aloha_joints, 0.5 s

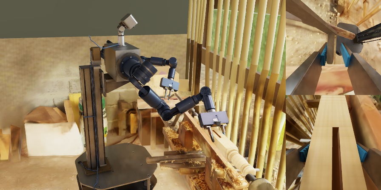R joints 134 -102 102 76 -69 -108 -111, 425 -670 168, -12 -72 -68, -99 15 1, 68. L joints -143 -93 141 -43 -74 90 60, 502 148 117, -40 -47 -79, -92 16 37, 27. Torso joints 552. Base. Head -5 51. Camera -444 -1749 914, 34 88 -34, 93 -36 0
[-2.495, -1.628, 2.452, -0.756, -1.296, 1.573, 1.045, 0.29, 2.333, -1.779, 1.775, 1.325, -1.204, -1.887, -1.944, 0.74, 0.552, 0.000, 0.000, 0.000, -0.096, 0.898]

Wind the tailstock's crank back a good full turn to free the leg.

[-2.532, -1.614, 2.409, -0.844, -1.320, 1.679, 0.943, 0.28, 2.334, -1.778, 1.770, 1.328, -1.209, -1.884, -1.941, 0.29, 0.552, 0.000, 0.000, 0.000, -0.096, 0.896]
